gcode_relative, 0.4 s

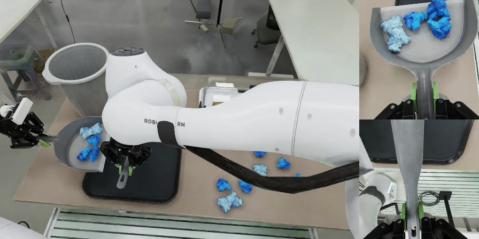R 220 173 214, -30 11 -95, 0 -99 -12, 21. L 332 483 151, 4 -59 -81, -100 -8 1, 27. Camera -65 -3 823, 62 5 -79, 8 -100 0

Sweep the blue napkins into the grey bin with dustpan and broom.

T1 G91 G1 X-1.1 Y-31.0 Z-3.9 A-0.2 B0.1 C0.6 S0.0
T2 G91 G1 X-15.3 Y9.8 Z53.9 A1.1 B0.5 C7.3 S0.4
